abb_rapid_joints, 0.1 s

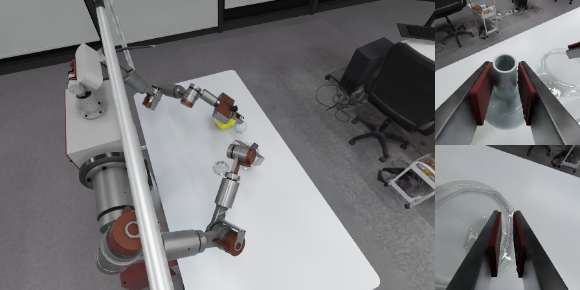R joints 145 -88 -134 -76 24 77 21, 609 -40 143, 60 27 -75, 42 -91 0, 10. L joints -114 -76 146 -113 -2 65 -31, 603 144 219, 68 -45 -58, -55 -83 0, 21. Camera 171 -626 1180, 21 55 -81, 93 -36 0
T_ROB_R: MoveAbsJ [144.7,-88.4,-133.7,-76.3,24.1,76.7,20.9], vmax, fine, tool0;
T_ROB_R: g_MoveTo 9.8;
T_ROB_L: MoveAbsJ [-113.6,-75.6,145.6,-113.1,-2.4,64.8,-31.3], vmax, fine, tool0;
T_ROB_L: g_MoveTo 21.2;

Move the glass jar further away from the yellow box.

T_ROB_R: MoveAbsJ [144.5,-85.4,-132.2,-80.3,25.8,77.9,20.4], vmax, fine, tool0;
T_ROB_R: g_MoveTo 0.0;
T_ROB_L: MoveAbsJ [-113.2,-76.2,145.6,-112.5,-1.7,64.4,-31.4], vmax, fine, tool0;
T_ROB_L: g_MoveTo 4.6;
